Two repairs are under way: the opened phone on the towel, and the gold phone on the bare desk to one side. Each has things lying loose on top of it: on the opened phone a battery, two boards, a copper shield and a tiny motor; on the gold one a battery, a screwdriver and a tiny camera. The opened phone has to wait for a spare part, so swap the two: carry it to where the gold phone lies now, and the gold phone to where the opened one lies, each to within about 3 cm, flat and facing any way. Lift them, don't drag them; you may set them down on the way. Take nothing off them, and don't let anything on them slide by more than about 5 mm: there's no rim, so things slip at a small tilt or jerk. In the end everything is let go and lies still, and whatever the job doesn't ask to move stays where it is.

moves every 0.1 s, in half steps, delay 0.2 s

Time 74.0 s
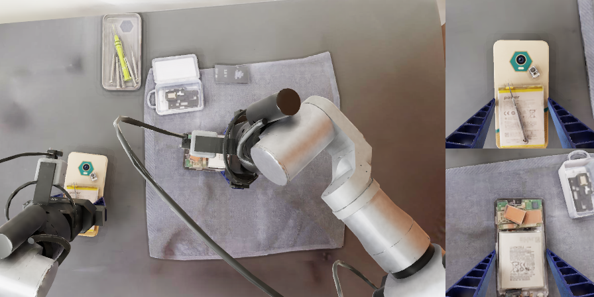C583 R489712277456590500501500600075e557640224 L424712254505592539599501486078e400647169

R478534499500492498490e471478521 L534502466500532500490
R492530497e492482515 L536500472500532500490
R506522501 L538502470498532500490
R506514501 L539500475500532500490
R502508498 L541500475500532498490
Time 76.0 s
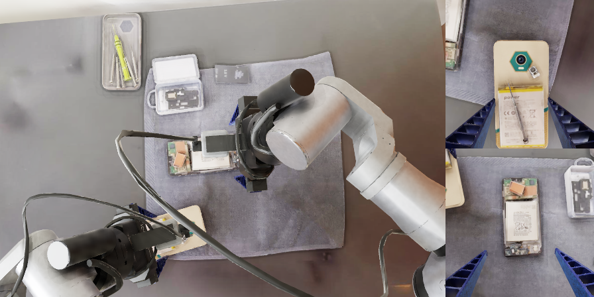C583 R500707277457590496491500600102e568629231 L464712237537592511525501403078e397644181

R531504496 L518500498500510500490
R531504496 L517502496500508500490
R535504496 L519500496500506500490
R525504493 L512502497500504500490
R521504494e518488498 L512500497
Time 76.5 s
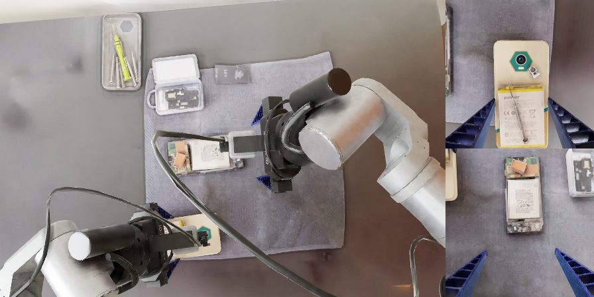C583 R509707277457590497491500600102e575628228 L470712236538592506515500401078e399645186

R517504496e516486502 L508500499
R516504500 L506500497498502500490
R512502497 L506500497
R514502498 L506500497
R515504496 L506500499
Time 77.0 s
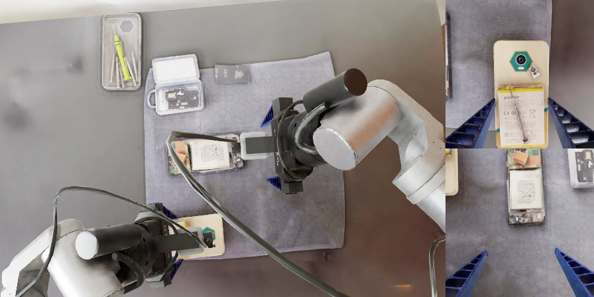C583 R512707277457590496491500600102e578626228 L471712236538592505513500401078e400645187

R511504495 L504500498
R506504497 L504502498
R502504498
R502504498
R502504498
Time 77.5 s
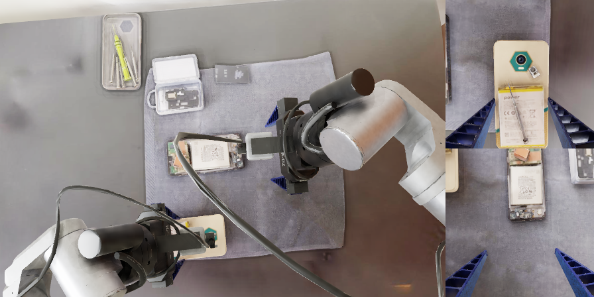C583 R514707276457590496491500600102e580626227 L472712235538592505513500401078e401645187

R502504498
R502504498
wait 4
R508500497 L504500500
R515500494 L510500499
R529498493 L524498501
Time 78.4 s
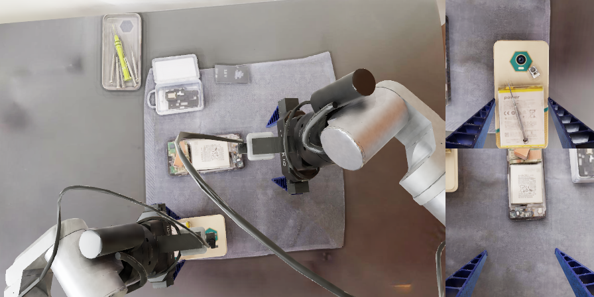C583 R515708276457590496491500600102e581626227 L473713235539592505513500401078e402646188

R533498492 L534498502
R539498491 L540498503
R538498488 L538500503
R538498488 L540500503
R536498486 L542500503
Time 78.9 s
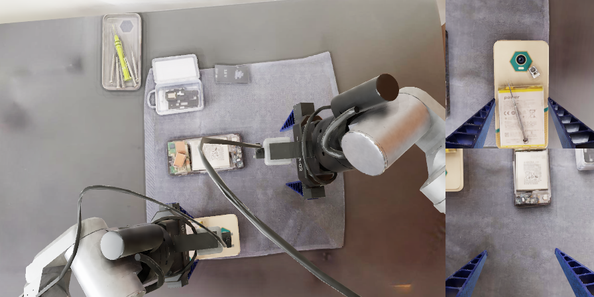C583 R523708274457590496491500600102e586625224 L481712236539592505513500401078e407648190

R536498484 L542500503
R536498482500498500500 L540502503
R535498480e532480484 L536512502
R533498480e532480484 L532520502
R533500476 L518524500
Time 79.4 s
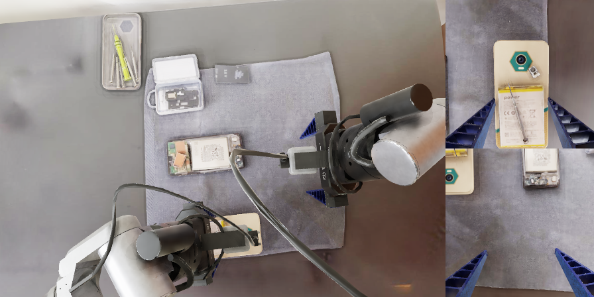C583 R532707270456590496491500600102e594623219 L491713236539592505513500401078e414651194

R529498473 L508522501
R527498473 L500516500
R526498471 L500510498
R524498467 L500504500500500500506
R524498467
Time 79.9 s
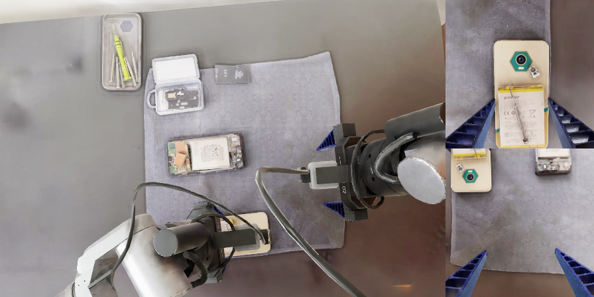C583 R540707263457590496491500600102e601619213 L494718236539592505513500401078e417652194

R520500466 L500500500500500500514
R518500466 L500500500500502500512
R515498463500498500500 L500488500500502500515
R513498461 L500476500500500500508
R509498461 L498464502500500500511
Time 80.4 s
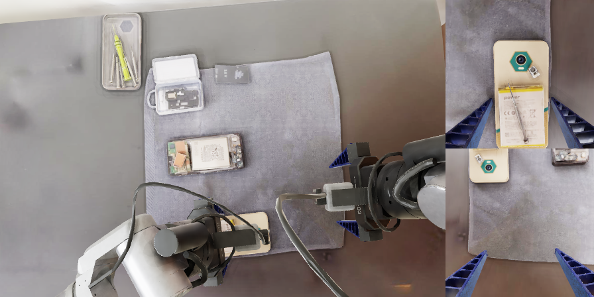C583 R545707255457590495490500599102e606616207 L494717236539592505512500401092e417652194

R505500460 L498458502500500500507
R495500461 L487458521
R487498460 L476462535
R470498462 L464480550
R458500467 L461494554502502500500
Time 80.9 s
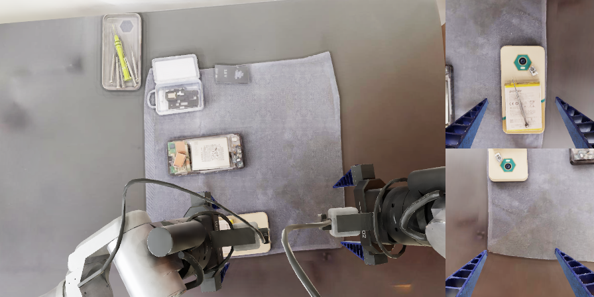C583 R545707245457590496490500600102e610614202 L492708240539592505513500401102e416650198

R443500475500496502500 L461500556
R436498482 L463500556
R432498492 L470500561
R432498494 L474500563500500500500
R432498494 L484500565
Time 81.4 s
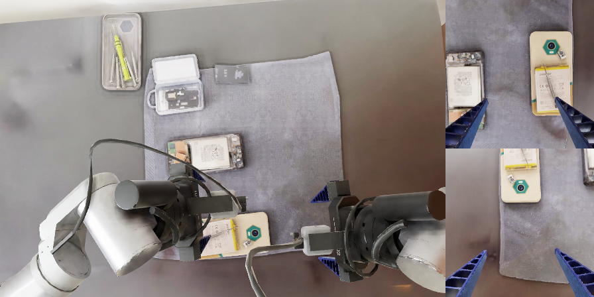C583 R530707239457590495490501599102e606620204 L483707255539592505511501401102e415645205

R432498494 L492500566498500502500
R430498494 L496500566498502500500
R432496496 L494498568
R434496496 L493500560
R440498497 L496500550
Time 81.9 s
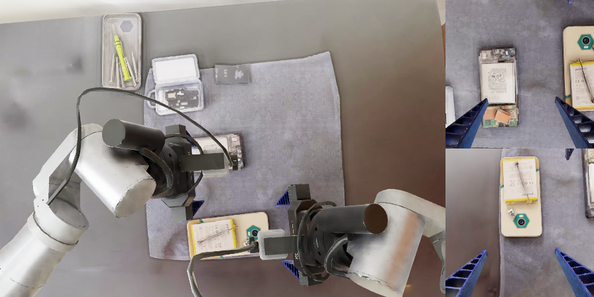C583 R515707238457590495489501599102e598627209 L481707270539592504509500400102e419640213

R460500497502498500500 L496500532
R470500498 L498500516
R472500499 L499500506
R470498498 L500500504
R478500501 Le493488509
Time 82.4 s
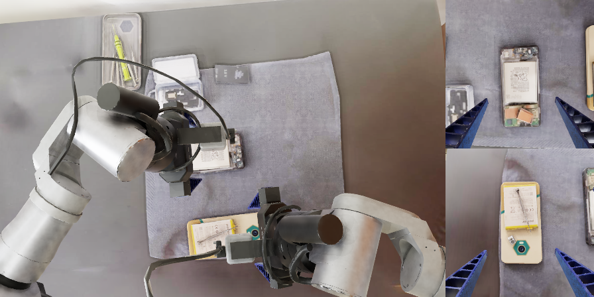C583 R503707237456590495488500599102e591632213 L480707277539592504510500400102e423637219

R482500502 Le491486509
R490500501 L496500502
R492500501
R490500501
R488500501
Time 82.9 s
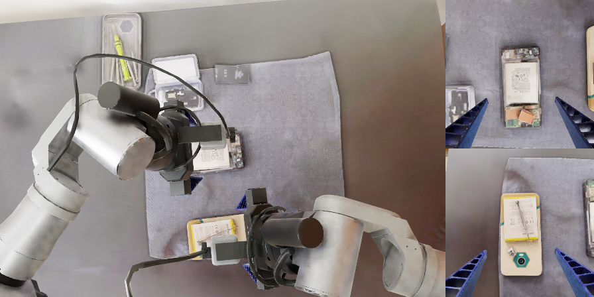C583 R500707237456590495488500599102e587634215 L481707277539592504510500400102e422636220

R488500501
R490500501
R494500501 Le493490507
Le493490507
hold
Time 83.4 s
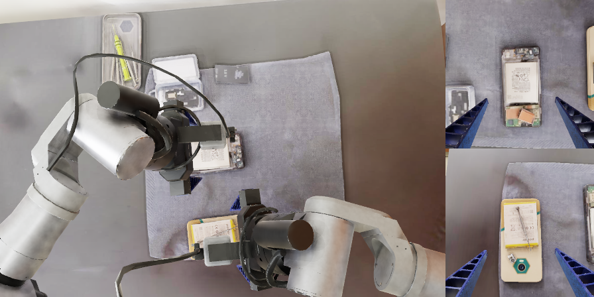C583 R497707236456590495488500599102e585635216 L481707277540592504510500401102e422635220

hold
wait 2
R496506502 L502506500
R492512501 L506514501
R484528498 L512528501
R478540497 L514540502
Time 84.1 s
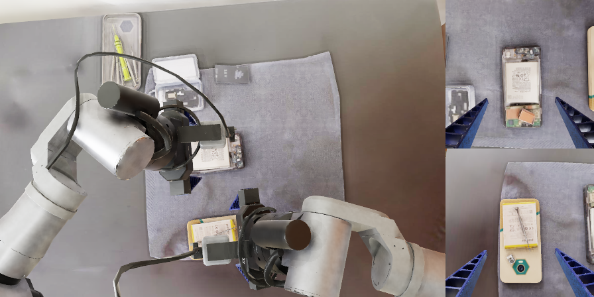C583 R496708237456590495488500599102e584636216 L481708277540592504510500401102e422635220

R483542494498502500495 L512542499500498502495
R489538495498502500495 L508538499500498502495
R494526497500500500495 L504526498500500500495
R498516498 L498516500e499494506
R500510498500500500489 L498510500500500502488e495490507
